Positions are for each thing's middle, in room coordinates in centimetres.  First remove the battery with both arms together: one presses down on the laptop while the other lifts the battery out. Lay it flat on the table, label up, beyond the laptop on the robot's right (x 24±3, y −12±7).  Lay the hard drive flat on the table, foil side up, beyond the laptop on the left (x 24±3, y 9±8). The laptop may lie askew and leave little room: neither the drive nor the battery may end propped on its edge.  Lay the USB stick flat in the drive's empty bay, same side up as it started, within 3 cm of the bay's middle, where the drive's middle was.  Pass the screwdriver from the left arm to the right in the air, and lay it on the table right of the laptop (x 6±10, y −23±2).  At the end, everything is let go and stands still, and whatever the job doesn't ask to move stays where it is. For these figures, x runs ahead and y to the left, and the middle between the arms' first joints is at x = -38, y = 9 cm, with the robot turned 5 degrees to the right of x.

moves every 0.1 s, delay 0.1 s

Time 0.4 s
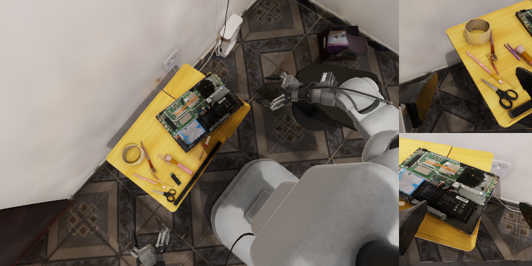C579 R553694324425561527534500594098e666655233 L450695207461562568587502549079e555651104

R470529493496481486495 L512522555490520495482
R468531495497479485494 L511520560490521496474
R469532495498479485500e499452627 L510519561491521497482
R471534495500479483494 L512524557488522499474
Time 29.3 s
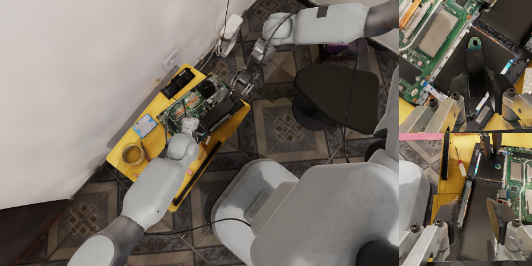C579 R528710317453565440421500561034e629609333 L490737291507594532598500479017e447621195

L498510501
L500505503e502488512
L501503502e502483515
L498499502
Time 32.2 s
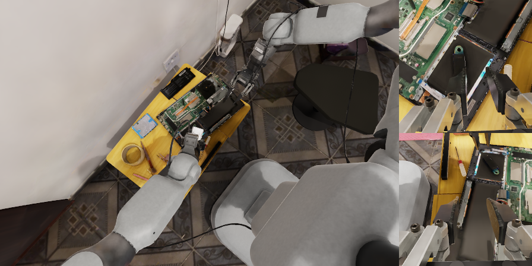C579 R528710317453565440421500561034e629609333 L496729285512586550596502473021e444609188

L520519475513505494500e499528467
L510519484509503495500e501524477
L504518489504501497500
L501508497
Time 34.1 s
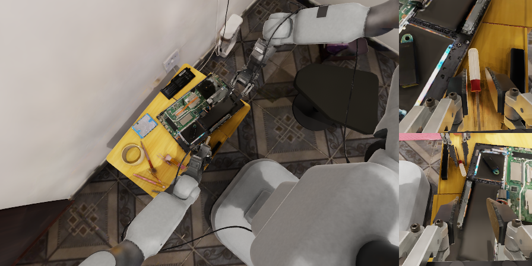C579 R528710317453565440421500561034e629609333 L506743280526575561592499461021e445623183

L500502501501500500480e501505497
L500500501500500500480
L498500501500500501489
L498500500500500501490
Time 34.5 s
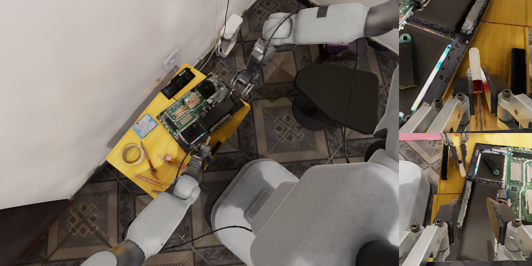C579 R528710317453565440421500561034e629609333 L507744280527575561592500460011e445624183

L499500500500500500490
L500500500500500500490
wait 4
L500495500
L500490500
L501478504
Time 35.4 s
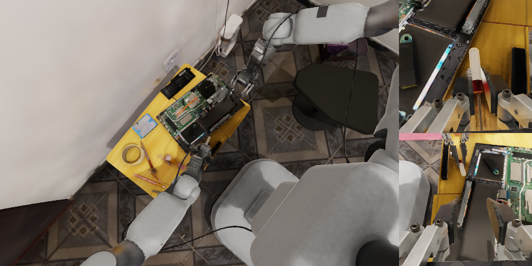C579 R528710317453565440421500561034e629609333 L506742280526575561592500460011e445622183

L503469507500501500490
L509461522501505500490
L515459532501507499490e499487510
L520460544502510500490e502492521
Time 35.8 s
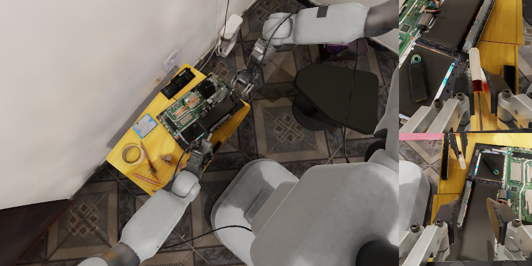C579 R528710317453565440421500561034e629609333 L508732284528576559590500457011e444617184

L523464549502511500490
L522472547502511500490
L518479540501510500490
L512489527500507500490e506503520
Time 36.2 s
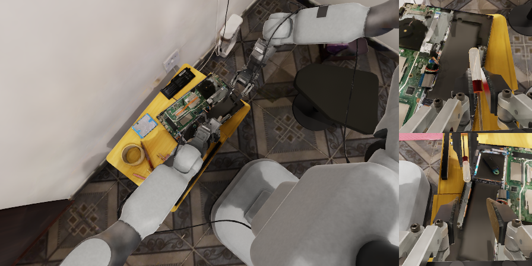C579 R528710317453565440421500561034e629609333 L518720300538575554582500443011e446613195

L508493519501504500490e504506510
L505497508
L504498503
L501499501
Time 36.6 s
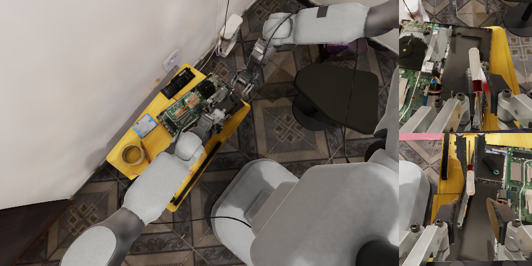C579 R528710317453565440421500561034e629609333 L520718306540575552579500439011e447614200

hold
L502499501
L502499501
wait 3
R498503497
R495506493
R492511487
R491514484
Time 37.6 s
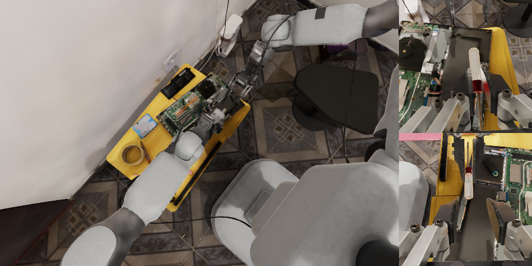C579 R526711315453564440421499561034e628609334 L520718306540575552579500439011e447614200

R493513485
R495511488
R497509492
R498506494
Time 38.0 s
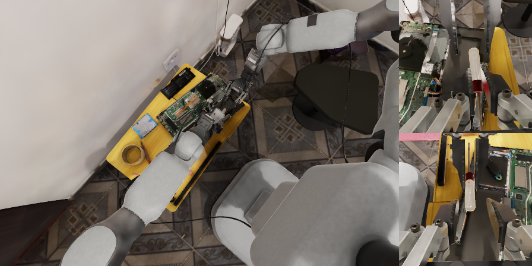C579 R523715310453564440421499561034e625611335 L520718306540575552579500439011e447614200

R500504498500499500466
R501502500500499500466
R502502501500500500476
R501501502500500500490
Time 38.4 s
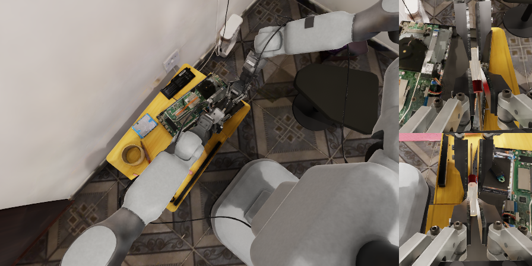C579 R522716309453564439420500560011e623611335 L520718306540575552579500439011e447614200

R501501502500500500490
R501501502500500500490
R501501501
R501501501
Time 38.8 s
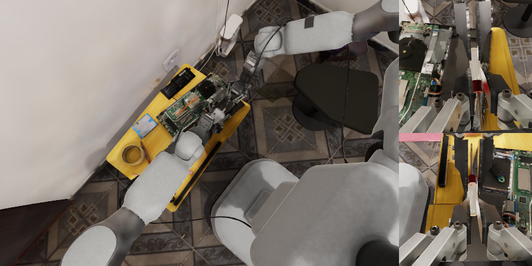C579 R522716309453564439420499560011e623611335 L520718306540575552579500439011e447614200

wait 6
L500500500500500500518
L500500500500500500518
L500500500500500500515
R499499498 L500500500500500500505
R499499498
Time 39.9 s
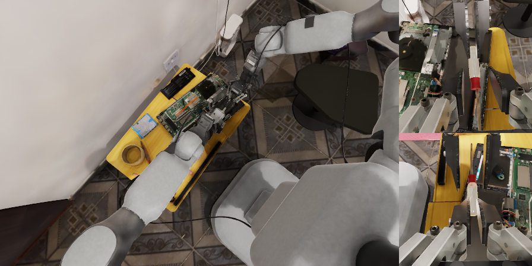C579 R523717310453564439420499561011e623611335 L521718306540575552579500439027e447614200

R499499498
hold
R500499500 L498496497
R501500501 L496493495
R505500507500501500490 L490486489
R509500512500502500490 L487480484
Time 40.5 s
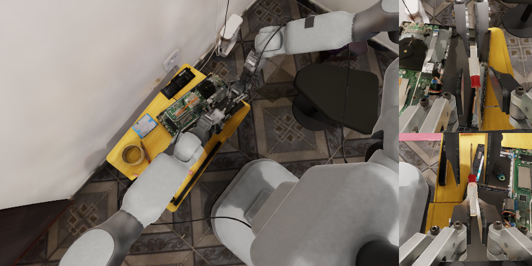C579 R523717310453564439420499560011e624611335 L520716305541575553579500439028e446613198

R513502516500508500490 L482478477500497501500
R515503516500514500490 L481479471499494501500
R517505511500520499490 L479484463498492500505e492496448
R515506506500524499490 L478486460499490500505e494501442
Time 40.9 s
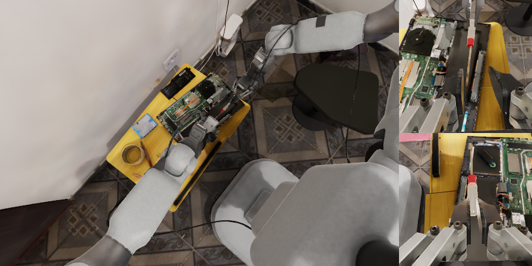C579 R528718317445564447430499572011e632610332 L512708295537576554582500443029e443607184

R515505500499526500490 L478487459499489501506
R515505498498526500490 L481488458499490501500
R515505498498526500490 L479488458499489500505
R514505499499527500490 L477489457498489500500
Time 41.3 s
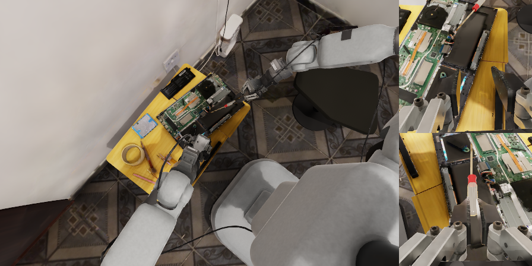C579 R533720320429565472462499593011e647607324 L502704278527577558590501457035e443605161

R515506499499527500490 L477488457498489500500e516498438
R515506497498526500490 L477488458499488500500e521499436
R515506498498526500490 L479488463499489501500
R514506499498526500490 L481490465499491501500
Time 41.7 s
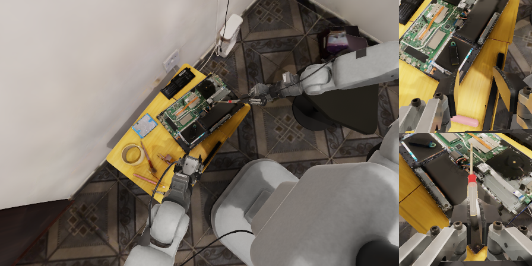C579 R540723323423564502502498600011e655605318 L492700261517579559596500472038e450604137

R514507498498526500490 L486492476500494501500
R514507498499526500490 L491495483499495500500
R514507496498526500490 L496497492
R514508497498526500490 L499499497
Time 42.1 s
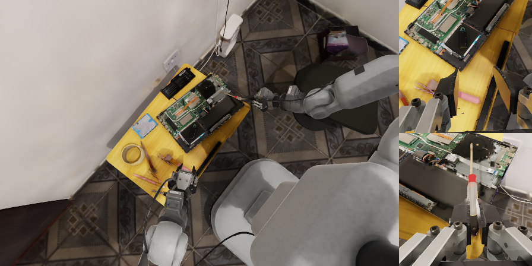C579 R546725326430564532541498591011e652607320 L487697252511579560598501480038e457603124

R513513498498523500490
R512517497498520500490e480531510
R512521500499516500490e485532505
R511522502499514500490
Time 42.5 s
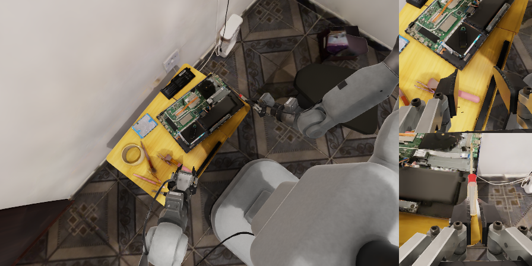C579 R552731327445564553570500572011e642617326 L487697252511579560598501481038e457603123

R509518503500509499490
R504512502500505500490
R502506503 Le498494503
R501502502e503503497 Le498494503
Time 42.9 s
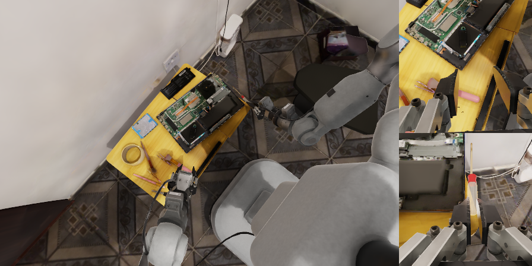C579 R554736327450565557576500565011e638623327 L487697252511579560598501481038e457602123

R501500502e505502497
R501500502
hold
R500499502
